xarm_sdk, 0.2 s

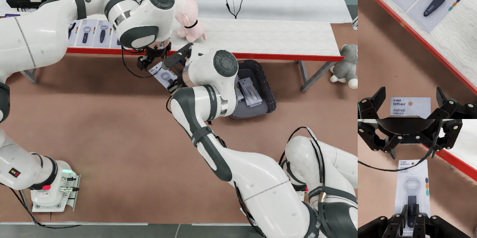R 304 -23 337, 39 35 -85, 68 -74 0, 17. L 402 66 329, 16 15 -98, 68 -73 0, 89. Camera -165 -25 1075, 40 -2 -92, 0 -100 2
right.set_servo_cartesian([304.1, -23.2, 337.4, 179.8, -31.7, 42.8])
right.set_gripper_position(165)
left.set_servo_cartesian([402.0, 65.8, 328.8, -179.9, -12.6, 42.8])
left.set_gripper_position(847)

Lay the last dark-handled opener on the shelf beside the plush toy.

right.set_servo_cartesian([304.1, -23.2, 337.4, 179.7, -31.6, 42.8])
right.set_gripper_position(0)
left.set_servo_cartesian([388.5, 52.8, 315.5, -181.7, -12.4, 43.2])
left.set_gripper_position(850)
